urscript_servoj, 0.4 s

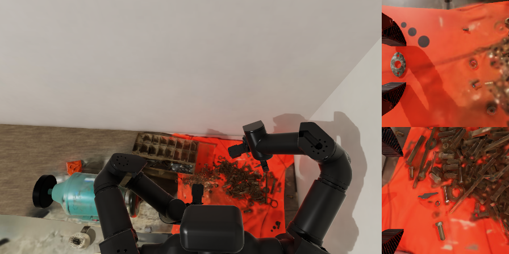R joints -122 -31 147 -111 -43 49 46, 413 -310 91, -7 -34 -94, 99 13 -12, 105. L joints -86 23 -130 -141 150 -28 69, 153 28 17, 0 0 -100, -14 -99 0, 58. Camera 16 56 1249, 45 -2 -89, -5 -100 0
servoj([-2.1357, -0.5382, 2.5697, -1.9459, -0.7471, 0.8603, 0.7961]) # right
rq_move(0) # right
servoj([-1.5003, 0.3937, -2.2687, -2.4524, 2.6174, -0.4947, 1.2067]) # left
rq_move(115) # left

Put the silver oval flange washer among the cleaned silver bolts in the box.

rq_move(1) # right
servoj([-1.4915, 0.3898, -2.2795, -2.4377, 2.6092, -0.4924, 1.1963]) # left
rq_move(117) # left
